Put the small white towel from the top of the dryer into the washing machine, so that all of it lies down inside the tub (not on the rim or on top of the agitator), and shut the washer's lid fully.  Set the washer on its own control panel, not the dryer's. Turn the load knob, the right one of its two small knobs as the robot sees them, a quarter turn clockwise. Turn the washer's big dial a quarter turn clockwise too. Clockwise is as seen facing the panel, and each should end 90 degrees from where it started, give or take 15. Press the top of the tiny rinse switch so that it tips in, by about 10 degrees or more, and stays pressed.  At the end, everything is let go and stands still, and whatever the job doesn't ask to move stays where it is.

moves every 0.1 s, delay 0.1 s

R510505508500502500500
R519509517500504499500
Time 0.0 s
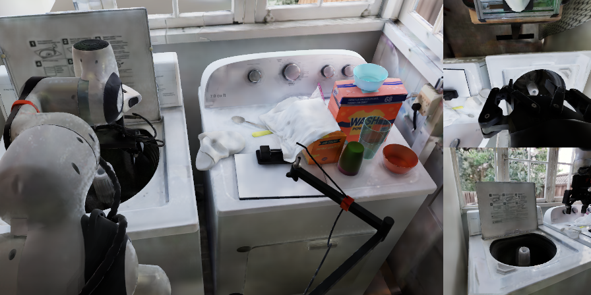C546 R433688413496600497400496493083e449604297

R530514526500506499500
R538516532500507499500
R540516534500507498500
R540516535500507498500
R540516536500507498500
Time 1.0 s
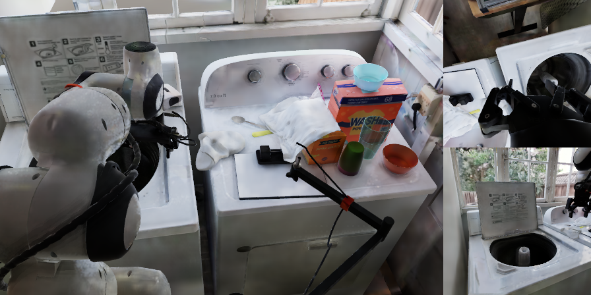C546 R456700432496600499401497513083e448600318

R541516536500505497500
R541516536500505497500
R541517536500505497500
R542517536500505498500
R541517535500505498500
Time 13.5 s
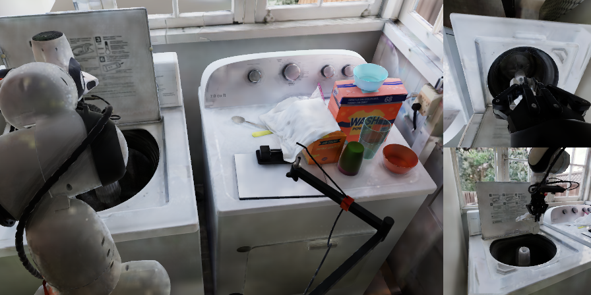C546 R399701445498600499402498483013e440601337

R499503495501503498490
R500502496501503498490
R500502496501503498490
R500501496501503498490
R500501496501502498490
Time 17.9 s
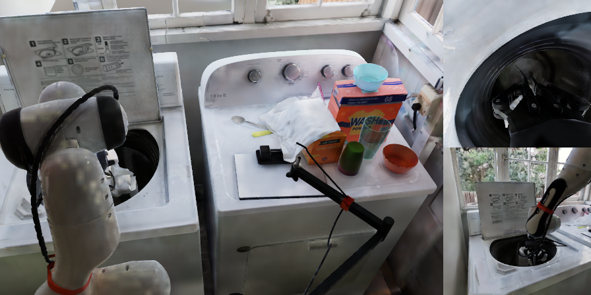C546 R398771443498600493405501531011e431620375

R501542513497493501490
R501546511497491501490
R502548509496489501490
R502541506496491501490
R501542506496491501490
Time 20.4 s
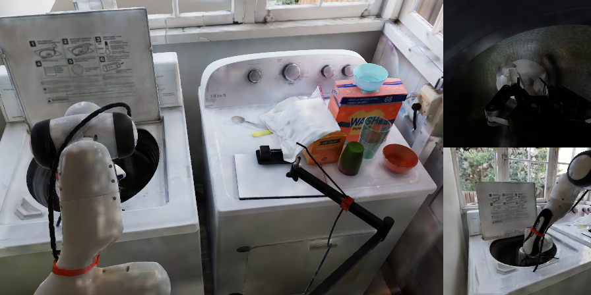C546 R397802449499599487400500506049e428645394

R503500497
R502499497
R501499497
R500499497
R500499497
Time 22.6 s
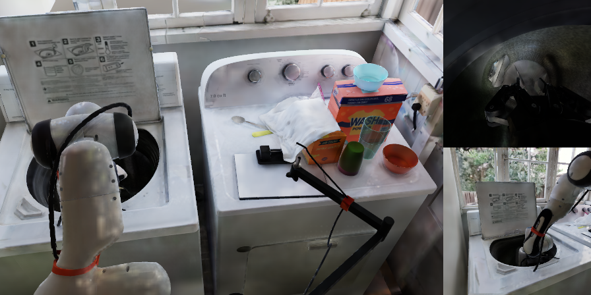C546 R398803448499599487400500506050e428644394

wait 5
R499484499501496500500
R500469498502492500500
R500446496503487500500
R502429494503484499500
R504418490504485499500
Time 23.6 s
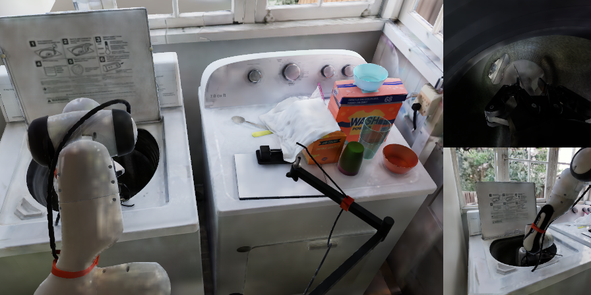C546 R397795448499599488400499499050e429638391

R507414488505487499500
R508414485507491499500
R509416483507495499500
R512418489505501502500
R515420497502507505500
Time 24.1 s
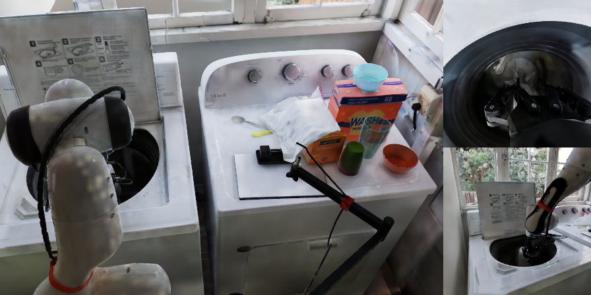C546 R397765446499600494401499486050e434619374

R519431511498513509500
R522443523495517512500
R521457532492518513505
R518466539491519514505
R515471543490519515505
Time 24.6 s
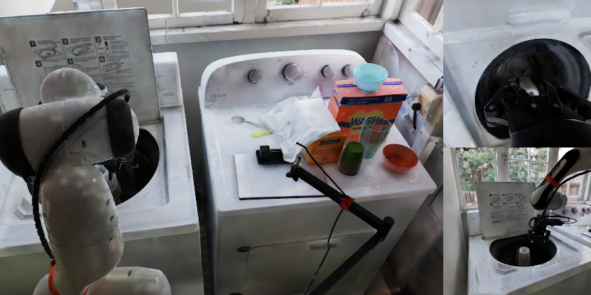C546 R405741448486599490401486505053e440609360

R513473546490520515500
R513475548489520515500
R515476550489520515500
R516477551489521514500
R518478552488522514500
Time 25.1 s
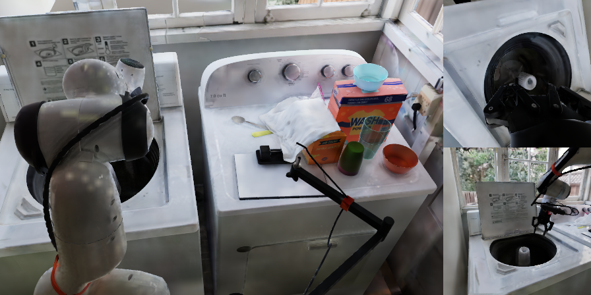C546 R412726461462591484411468533056e446611365

R518478552487522514506
R518478552487523513506
R519478552487523513506
R520479551486523513500
R520479551486523513500
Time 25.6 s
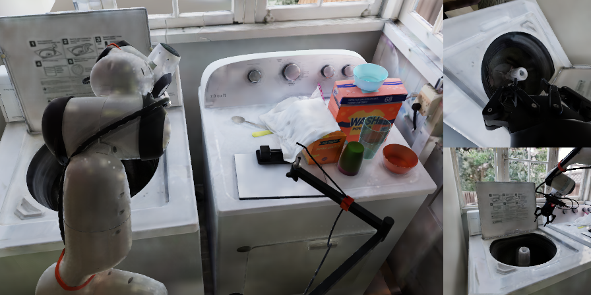C546 R418714474441579485430458558064e453616372

R521480551485523513500
R522480551485523513500
R523481550485523513500
R523481550485523513506
R524481549485522513506
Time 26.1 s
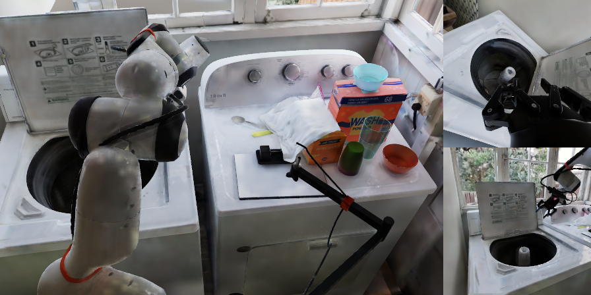C546 R424703486425566492454456577065e459622378

R524482549484522513506
R524482548484522513500
R524483548484522514500
R524483547483522514500
R524483547483522514500
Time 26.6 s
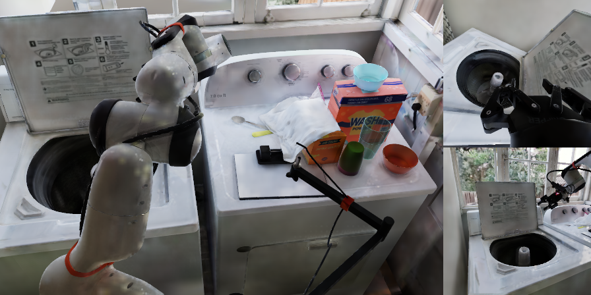C546 R432689502412548507487463592072e465629383

R524483546483522514500
R524483546483521514506
R524483546483522514506
R524484548484522515506
R524485549484523515500
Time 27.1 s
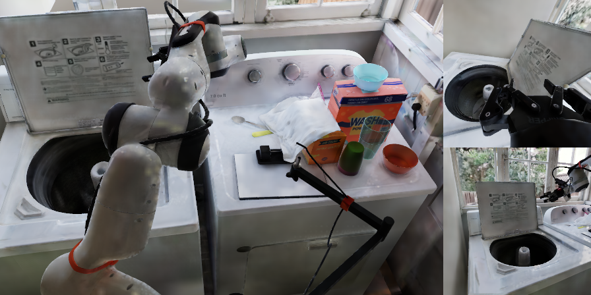C546 R439677514408533522515477596078e469634385

R524486550484523515500
R524486549483523515500
R519490548483523515500
R515493546483523515500
R506503538485520513500
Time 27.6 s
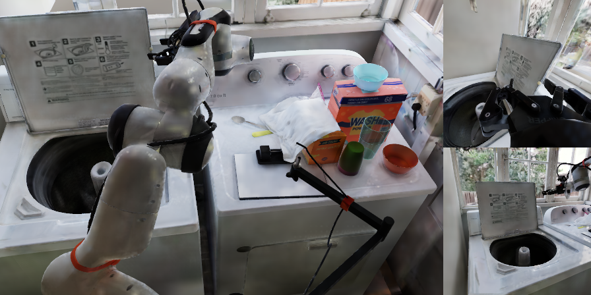C546 R446666528411520542542496591079e470636386

R501510530487516510500
R497517522488512507500
R496520517489510506500
R496520515490510505500
R497519514490510505500
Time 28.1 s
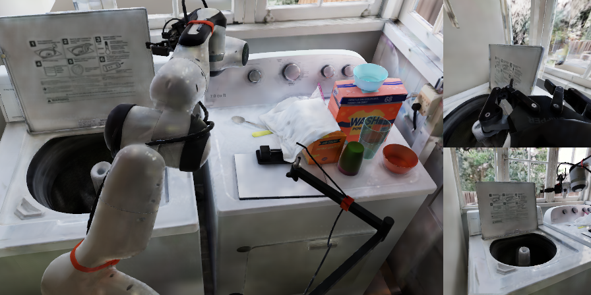C546 R444664534415514550551506586079e469636387

R498519512490509504500
R500517509491508502500
R502516506492506501500
R503515505493505500500
R504515504493505500500
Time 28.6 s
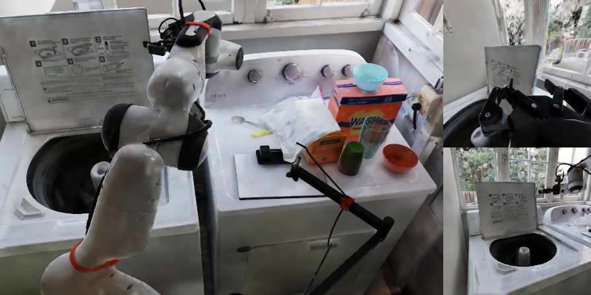C546 R442665537416512554555511583079e468635387

R505516504493505500500
R505516504493505500500
R503514503494504500500
R501509502496502500500
R501505501
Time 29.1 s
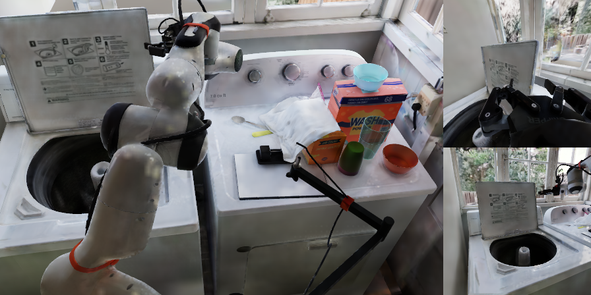C546 R443668538418514556558515580079e468635387

hold
hold
hold
hold
hold
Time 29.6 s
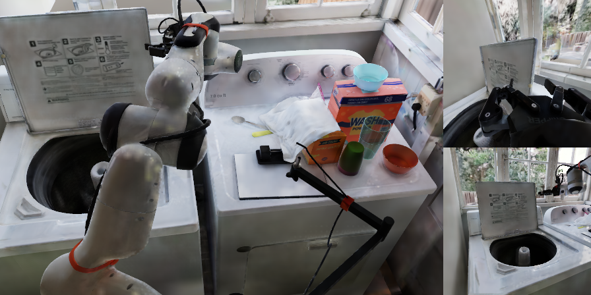C546 R444669538419515557559516579079e467635387

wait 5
R489502507
R477504515
R467506523
R461509531
R463510529
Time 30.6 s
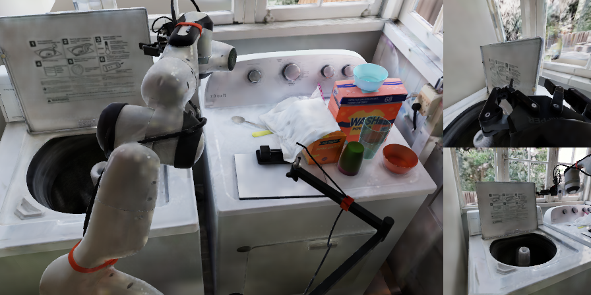C546 R437669540418516556558516580079e465636388

R467510524502500501500
R483505506505498502490
R493499488507495503490
R499495470512491504485
R498493455516486505493
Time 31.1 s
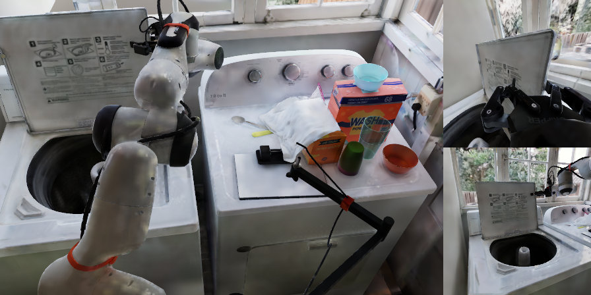C546 R430671544419515556558514580069e462639391

R498494456514487505492
R498494448516484505493
R498495446518483505500
R496496456514486504500
R496498454516484504500
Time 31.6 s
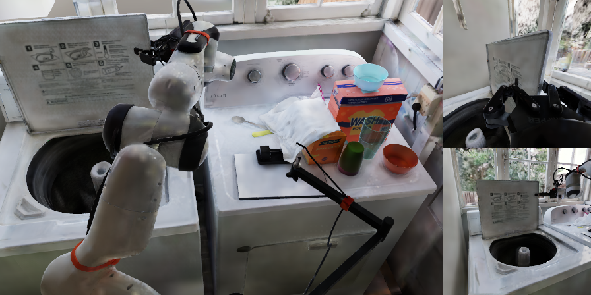C546 R433669531410503544545501590057e469637388

R498498454518483503500
R500500449520480502500
R503501446522479502500
R505503447523479501500
R508506450524480501500
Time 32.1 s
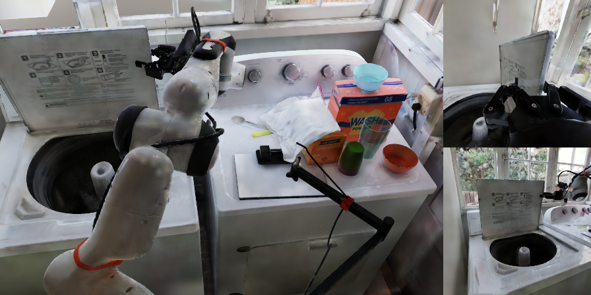C546 R435670514403496524525484596057e474638386

R511509452524481500500
R514510455525482500500
R512507469520487501500
R512509470519488500500
R512508473521489500500
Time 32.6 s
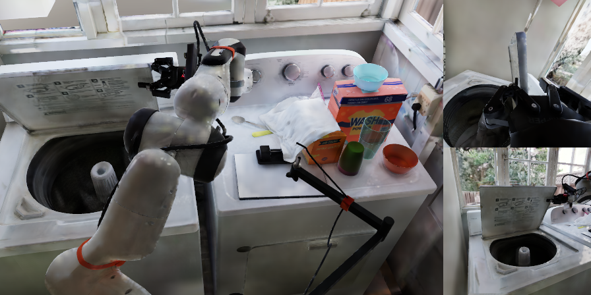C546 R437675494400496498500461592057e478641386

R512506478518491500500
R513508476519491499500
R514510473520490499500
R513508477519492499500
R513511474519492499500
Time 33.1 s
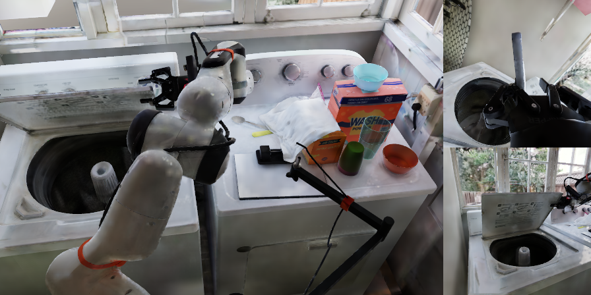C546 R438681483401502484486447584057e479641385

R513514472520492498500
R513513474519493498500
R512516472520493497500
R510517471521493496500
R509514474519494496500
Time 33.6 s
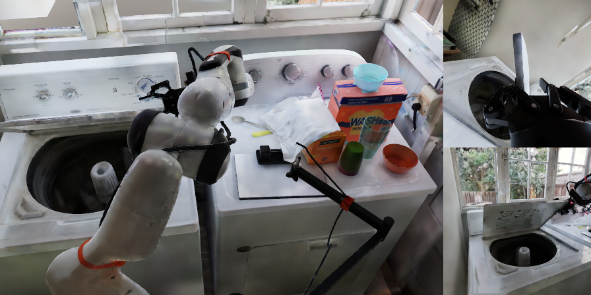C546 R440692470405512472471433568057e479640384

R507516474520495496500
R506518474521495495500
R505516476520495495500
R504518476521496494500
R503520476522496494500
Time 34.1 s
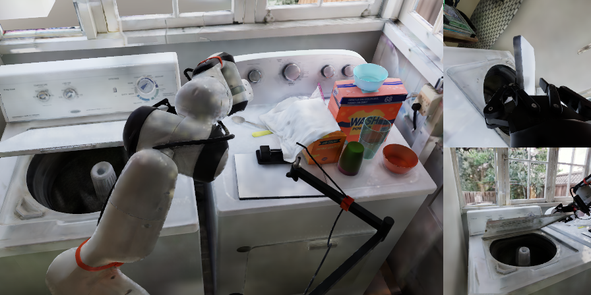C546 R442703461408523467462425554057e478636382

R502519476521496494500
R502521477522496494500
R502522477522495494500
R501519478521495495500
R500521479521496496500
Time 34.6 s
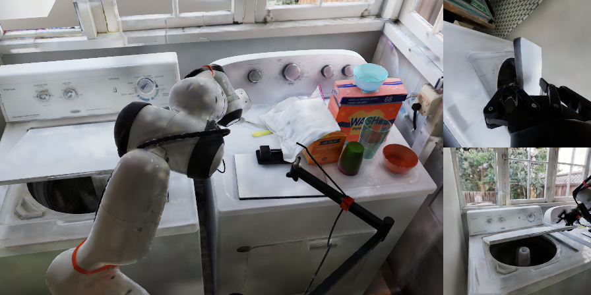C546 R444718453413538469453419535057e476629378

R500522479521496497500
R499513483517496498500
R501510484516497499500
R503508486516497500500
R508504488515497501500
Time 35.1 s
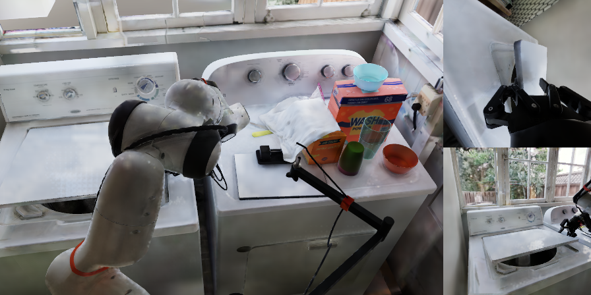C546 R446733448416548475448417518057e475626376

R512500491514497503500
R500500500500500500500
R500500500
hold
hold
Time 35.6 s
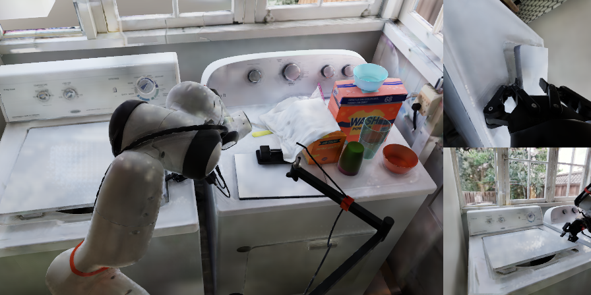C546 R448738446416550478446417514057e475626375

hold
R503496501
R507492501
R514489502
R520486502
R525483503
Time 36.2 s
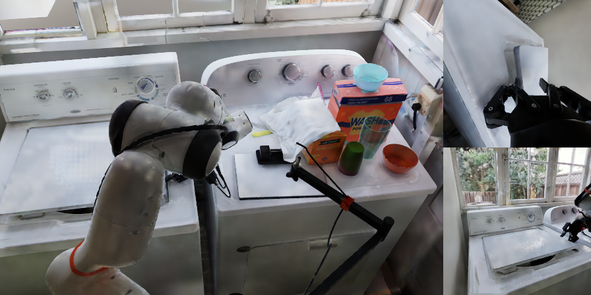C546 R449738446417551478446417515057e475626375

R525481504
R519480506
R521477507
R522475507
R517480506
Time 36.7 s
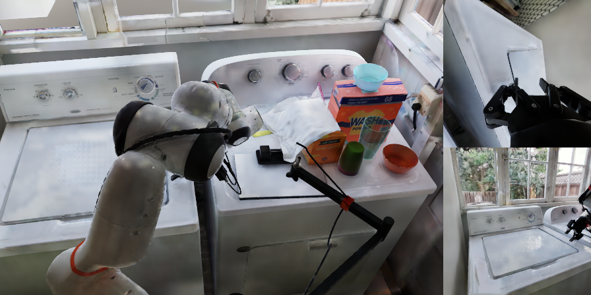C546 R457733446416550477446417516057e477626374

R512486505
R505492504
R502496502
R500497502
R500499502
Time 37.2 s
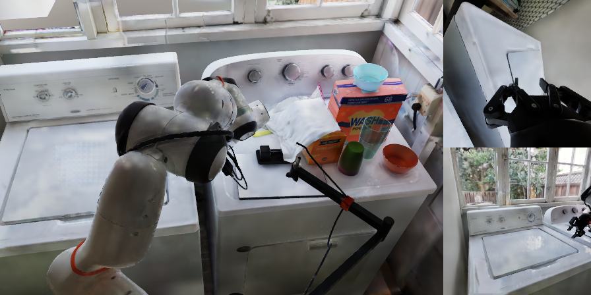C546 R461729447417550477446417515057e478626374

R499500502
hold
hold
hold
R501502501
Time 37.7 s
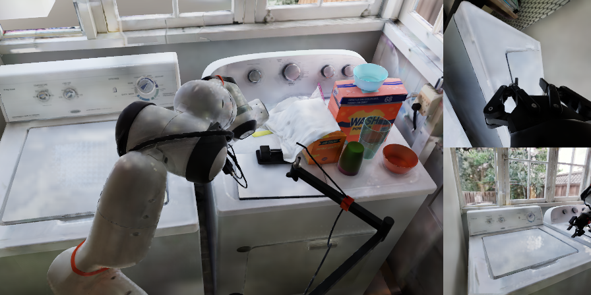C546 R460728447416550477446417514057e478626374

hold
hold
hold
hold
hold
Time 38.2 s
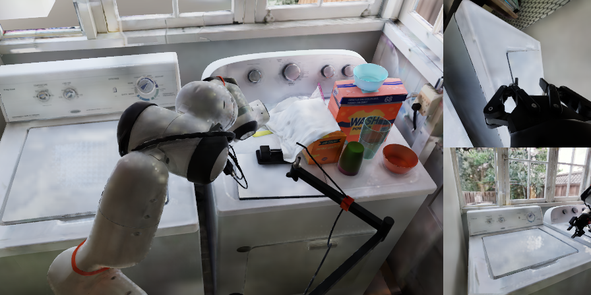C546 R460729448416550477447417514057e478627374

hold
R498495504505499496500
R497490508508497493500
R495484515513495489500
R493479519517493485500
R491477522520492482500
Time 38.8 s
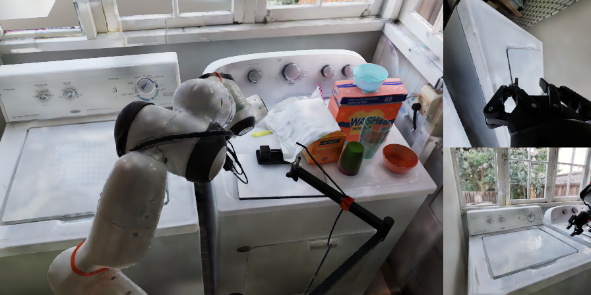C546 R460726451420556478442418503057e476624373

R489477522521492481500
R488481521521492481500
R488486518521492482500
R488491518521492482500
R488495518521492483500
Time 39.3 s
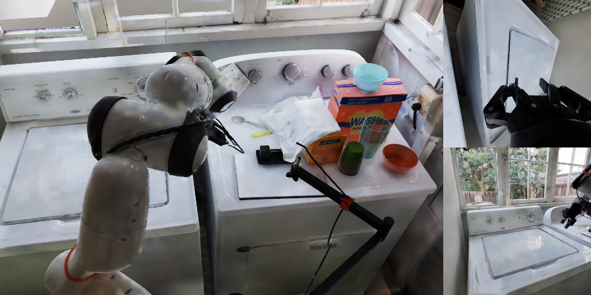C546 R456719462434574485429432479057e468618369

R487497519521492483500
R486499520521492483500
R486499520521492482500
R486499520521492482500
R486498520521492483500
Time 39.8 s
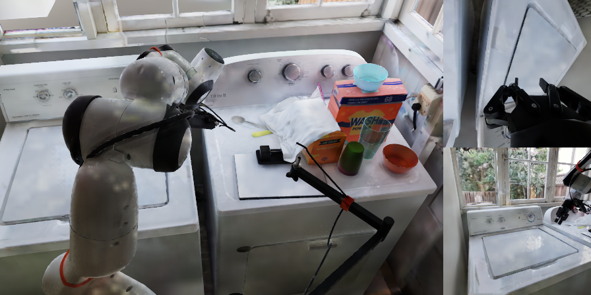C546 R451718473451587499422455456057e461613365

R487497520521492483500
R488496520521493483500
R488496520521493483500
R488496520521492483505
R488496520521492483505
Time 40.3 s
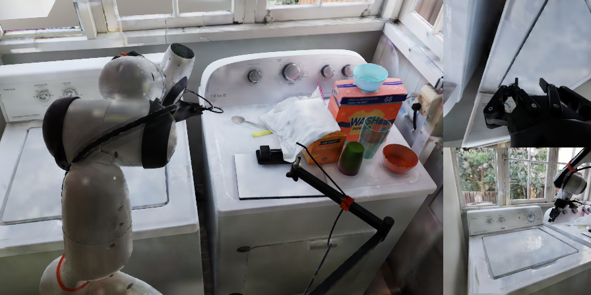C546 R445717484468593517422484440058e455611363

R488495520521492484500
R488495521521492484500
R489495523522493485500
R489495526523493486500
R489496530524494488500
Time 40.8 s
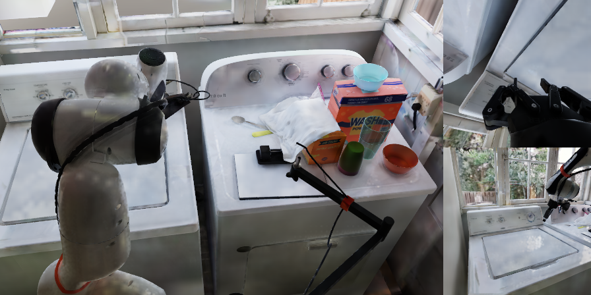C546 R440716495483591538429516431062e451611364

R489498535525495489500
R490500540525496492500
R491501544526497494500
R494501547526499497500
R495500551526500500500
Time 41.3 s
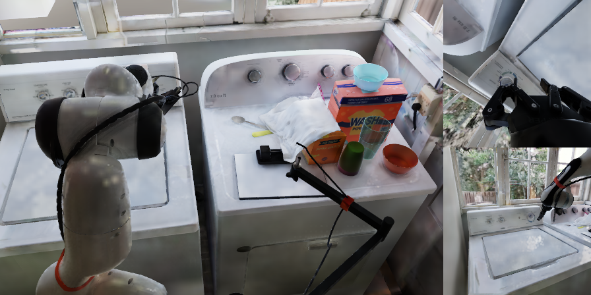C546 R434715509489576564437544436062e450615370

R497500540520500501500
R496499542520500502500
R497497542520501502500
R498496538518501502500
R498500535515501502500
